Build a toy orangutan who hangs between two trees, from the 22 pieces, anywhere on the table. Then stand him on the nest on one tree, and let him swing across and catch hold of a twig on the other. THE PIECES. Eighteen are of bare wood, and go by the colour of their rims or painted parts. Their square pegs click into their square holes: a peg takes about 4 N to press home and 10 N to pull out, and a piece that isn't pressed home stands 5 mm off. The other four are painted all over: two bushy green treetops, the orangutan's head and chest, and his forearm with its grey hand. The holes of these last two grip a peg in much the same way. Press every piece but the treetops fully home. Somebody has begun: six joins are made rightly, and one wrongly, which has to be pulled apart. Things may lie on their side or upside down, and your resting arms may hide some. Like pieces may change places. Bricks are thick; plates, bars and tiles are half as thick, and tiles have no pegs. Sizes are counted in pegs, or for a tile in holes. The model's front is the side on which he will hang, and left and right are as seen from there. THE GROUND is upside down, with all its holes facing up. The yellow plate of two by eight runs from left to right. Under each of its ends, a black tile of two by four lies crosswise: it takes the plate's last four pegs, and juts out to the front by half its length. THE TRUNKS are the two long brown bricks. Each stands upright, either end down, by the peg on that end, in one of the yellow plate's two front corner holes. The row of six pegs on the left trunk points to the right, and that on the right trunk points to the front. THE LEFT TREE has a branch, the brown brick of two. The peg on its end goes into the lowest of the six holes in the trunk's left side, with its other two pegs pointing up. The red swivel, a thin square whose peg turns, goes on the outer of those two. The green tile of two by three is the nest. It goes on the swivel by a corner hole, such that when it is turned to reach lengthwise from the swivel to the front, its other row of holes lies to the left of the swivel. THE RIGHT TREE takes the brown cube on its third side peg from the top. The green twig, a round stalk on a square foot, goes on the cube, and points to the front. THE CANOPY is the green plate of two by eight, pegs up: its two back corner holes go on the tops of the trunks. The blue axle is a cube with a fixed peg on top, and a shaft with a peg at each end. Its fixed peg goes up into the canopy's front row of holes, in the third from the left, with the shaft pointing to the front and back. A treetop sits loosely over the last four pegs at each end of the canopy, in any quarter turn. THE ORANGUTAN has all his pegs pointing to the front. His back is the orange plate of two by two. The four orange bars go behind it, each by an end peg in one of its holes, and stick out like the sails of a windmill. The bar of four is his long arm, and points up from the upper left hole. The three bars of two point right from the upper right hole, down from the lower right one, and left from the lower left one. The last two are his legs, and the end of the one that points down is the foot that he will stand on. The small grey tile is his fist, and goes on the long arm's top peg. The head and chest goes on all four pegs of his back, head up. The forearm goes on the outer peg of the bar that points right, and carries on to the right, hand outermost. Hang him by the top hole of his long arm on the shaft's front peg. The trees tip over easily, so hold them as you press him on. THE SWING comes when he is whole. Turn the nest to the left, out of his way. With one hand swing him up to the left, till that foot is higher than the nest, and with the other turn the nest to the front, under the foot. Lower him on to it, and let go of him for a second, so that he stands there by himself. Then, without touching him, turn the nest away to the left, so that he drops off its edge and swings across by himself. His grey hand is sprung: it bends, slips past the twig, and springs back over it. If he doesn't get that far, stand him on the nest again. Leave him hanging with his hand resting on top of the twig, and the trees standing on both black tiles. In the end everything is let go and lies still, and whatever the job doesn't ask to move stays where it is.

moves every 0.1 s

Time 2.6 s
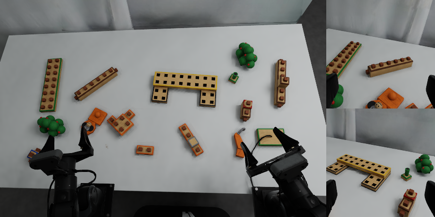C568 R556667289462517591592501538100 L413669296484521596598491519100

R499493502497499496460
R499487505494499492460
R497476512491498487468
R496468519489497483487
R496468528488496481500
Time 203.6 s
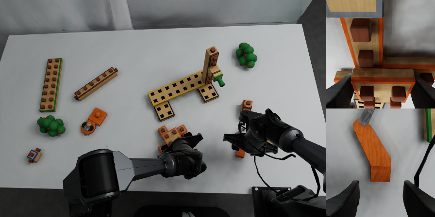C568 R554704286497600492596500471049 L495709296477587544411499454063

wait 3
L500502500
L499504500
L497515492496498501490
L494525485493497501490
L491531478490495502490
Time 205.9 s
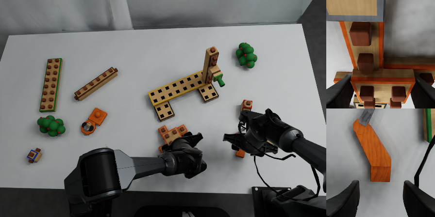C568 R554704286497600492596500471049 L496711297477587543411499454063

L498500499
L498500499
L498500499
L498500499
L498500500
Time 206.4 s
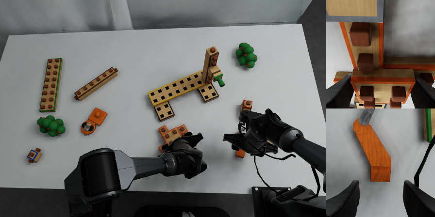C568 R554704286497600492596500471049 L496711297477587544411500454063

L498500500
L498500499
R500509499 L498500499500500500514
R500516499 L498500500500500500509
R499520499 L498500500500500500506
R499514500 L502498500
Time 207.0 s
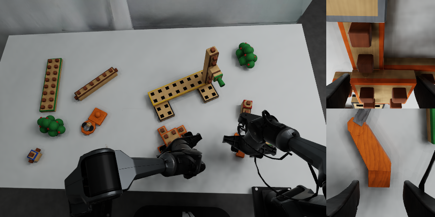C568 R554709286498600492596500471049 L494711297476587544411499454071

R499511501 L502498500
R498510500 L502498500
R498511500 L502498500
R499510500 L502498499
R499510500 L502498500
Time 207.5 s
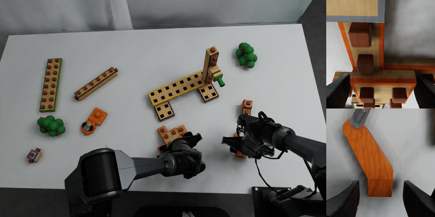C568 R554713286498600492596500471049 L494711297476587544411499454071

R499510499 L502499500
R498509499 L502499500
R498506499 L502499500
R499503500 L502499500
L502499500
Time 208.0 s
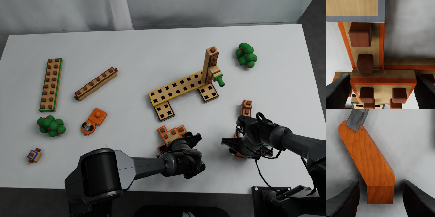C568 R554715286497600492596500471049 L494711297476587544411499454071

L502499500
L502499500
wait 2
R499500500501499500460
R499500500501499500460
R499500500500500500465
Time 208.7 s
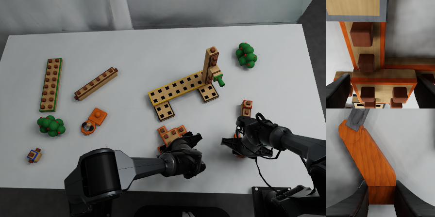C568 R554716286497600493596500471027 L495711297476587544411499454071

R500500500500500500473
R500500500500500500474
R500500500500500500473
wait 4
R499486501500498500490 L502487494
R497472502500497500490 L505475489500498500500
R491469507501489500490 L497472496499491499500
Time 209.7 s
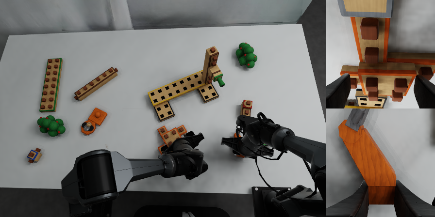C568 R553712286497600492596501473027 L497706296478587544412501453071

R485471512501482501490 L487475504498485498500
R482479515502477501490 L476486515497480497500
R481484516502476501490 L470495522496477496500
R480488516502475501490 L469500524497476496500
R480491515502475500490 L468502523497476495500
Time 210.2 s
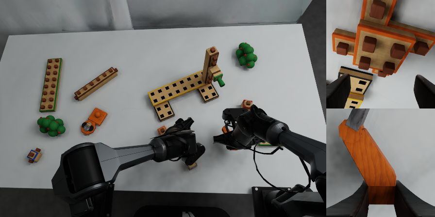C568 R545705291497600493600503503027 L489701303473591533428504431071

R479491513502475500490 L468503521497476495500
R479491513502475500490 L468503519497476495500
R478491512501475500490 L468504517497476495509
R477492512501475500490 L468504516498476495509
R477492511502475501490 L468504515498476494505
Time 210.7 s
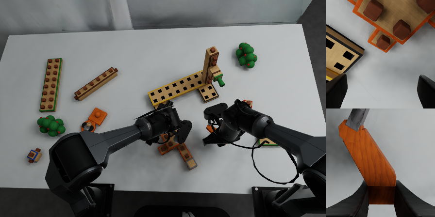C568 R536703295498600493593504536027 L477701312472594521455506411079

R477492510502475501490 L468504515498476494500
R476492509502474500490 L468503514498476494500
R476491509502474500490 L468503512499477495500
R475491508502475500490 L467503510499477495500
R475492507502475500490 L467503510499476495500
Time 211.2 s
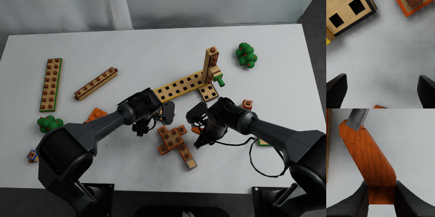C568 R526701297498600494575505566027 L464701319474596510487507401079

R475492506502475500490 L467503509499476494500
R475492506502475500490 L468503508499476494500
R475492505502475500490 L468503506499476494500
R474492504502475500490 L468503506500476494500
R474492502502475501490 L468503505500476495500
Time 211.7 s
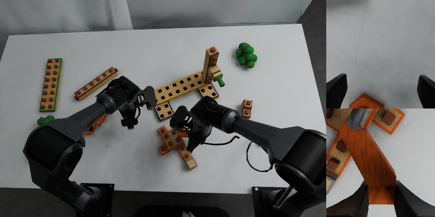C568 R515700298499600495548505587027 L451701323481598503521507403079

R474492501502475501490 L468503504500476495500
R474491501502475500490 L468502503500476495500
R474491500502475500490 L468502502500476494500
R474492499502475500490 L468502501501476494500
R474492498503475500490 L468502500501476494500
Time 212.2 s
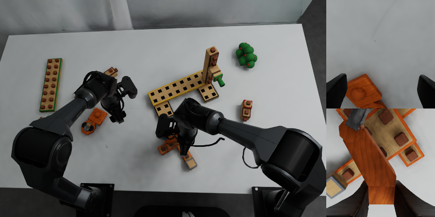C568 R505699297500600496516504599027 L438701326488599499553505415079

R474492497503475500490 L469502499501476495500
R474492496503475500490 L469502499501476495500
R474492495502476500490 L469502498501476495500
R474492495502476500490 L469501497501476494500
R476493494502477500490 L471507496501477495500
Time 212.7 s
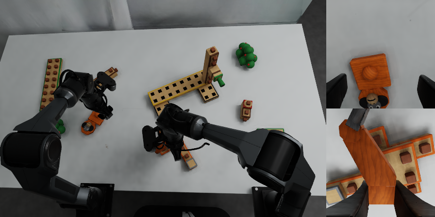C568 R494698294500600497482503598027 L425701327496600499578502437079

R479493495502479500490 L474513495501479495500
R483493496502482500490 L479515496501483496500
R487498498502487500490 L488511496500490498500
R490503499502490501490 L495508497499495499500
R492505500502492501490 L499507496498497499500
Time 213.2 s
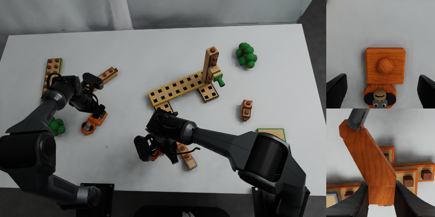C568 R488699291502600498462503593027 L418703327500600501587501451079

R492504501502493501490 L500507496
R492504501502494501490 L501507496
R493504502502495501490 L500507495
R492503502502495501490 L500506496
R492503502502495501490 L500504497
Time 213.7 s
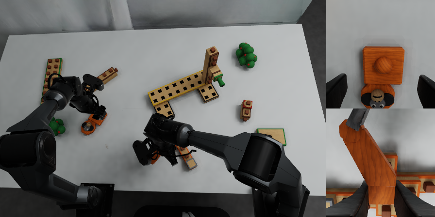C568 R487702290503600498456503590027 L418704326500600500588500452079

R494500503502497502490 L500502499
R494497504502498502490
R495495505
R496495504
R497495504
R497495504
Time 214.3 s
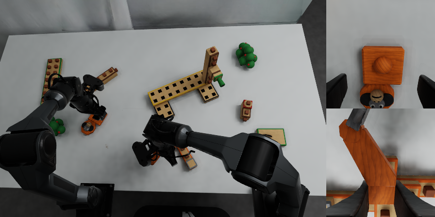C568 R486703290502600499454502589027 L418704326500600500588500452079

R497495504
R497496503
R498497502
hold
hold
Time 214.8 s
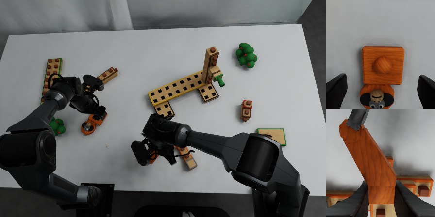C568 R485702291501600500454501589027 L418704326500600500588500452079

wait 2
R500505500
R499509500
R499511499
R500514499
R501515498
R502516497
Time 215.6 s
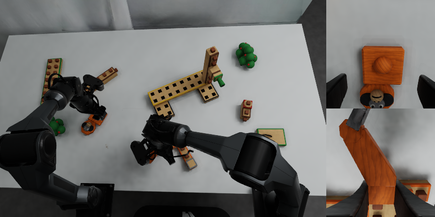C568 R484704291499600501453499588027 L418704326500600500588500453079

R503516497
R503513496
R503510496
R504508497
R504507497
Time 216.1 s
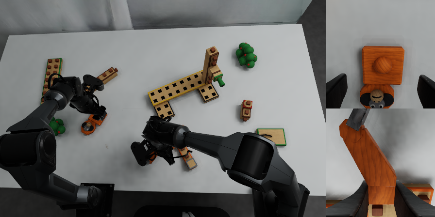C568 R484707291500600501453499588027 L418704326500600500588500453079

R504507497
R503506497
R502504498
hold
hold
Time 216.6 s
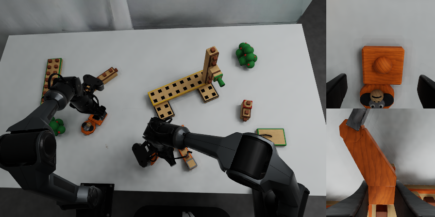C568 R485708290501600500453501588027 L418704326500600500588500453079

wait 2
R499500500500502500490
R498500501500503500490
hold
R498499501
R498497501
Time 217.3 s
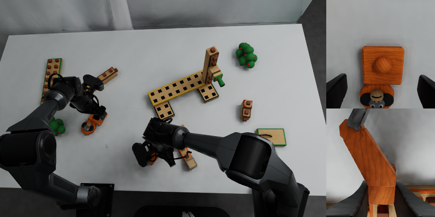C568 R485709290502600500456501590027 L418704326500600500588500453079

R498497501
R498497501
R498498501
R498498501
hold
hold
